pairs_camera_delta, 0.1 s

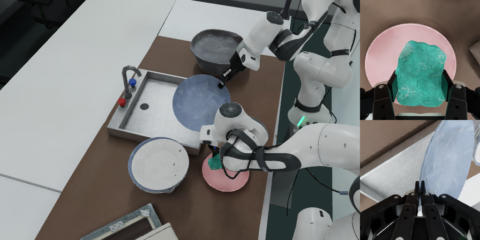R 172 -146 1303, -46 61 64, -59 33 -74, 5. L 158 164 1251, 0 57 82, -57 -68 47, 57. Camera 1192, 0 -63 -77

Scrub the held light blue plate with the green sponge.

R: position x=+15 y=+8 z=+19 rotation rx=+1.8 ry=+1.4 rz=-1.1 grip=-5 | L: position x=-5 y=-30 z=-28 rotation rx=+4.6 ry=+2.9 rz=-0.5 grip=-40
